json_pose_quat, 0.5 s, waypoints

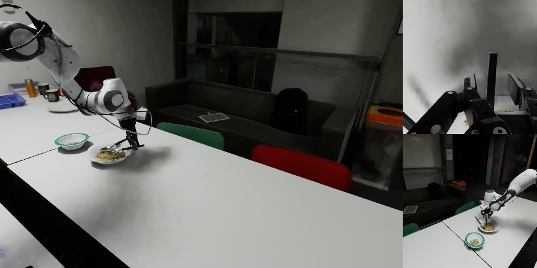R 703 49 51, 15 -17 -97, -74 -67 0, 44. Camera 1 -840 607, 75 53 -40, 59 -81 2
{"arm": {"position": [0.703, 0.049, 0.051], "rotation": [0.048, 0.908, -0.402, 0.105], "gripper": 0.044}}

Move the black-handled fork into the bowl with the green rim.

{"arm": {"position": [0.705, 0.048, 0.050], "rotation": [0.049, 0.908, -0.402, 0.109], "gripper": 0.005}}
